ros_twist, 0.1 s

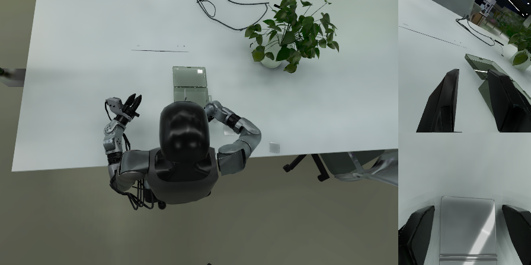R 185 -53 12, -33 51 -79, 85 53 -1, 62. L 295 170 121, 88 -47 -3, -39 -77 50, 27. Camera -70 53 926, 25 -16 -95, -4 -99 16

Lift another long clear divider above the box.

right_twist: {linear: {x: 0.000, y: 0.000, z: 0.000}, angular: {x: 0.00, y: 0.00, z: 0.00}}
right_gripper: {position: 0.063}
left_twist: {linear: {x: 0.000, y: 0.000, z: 0.000}, angular: {x: 0.00, y: 0.00, z: 0.00}}
left_gripper: {position: 0.026}
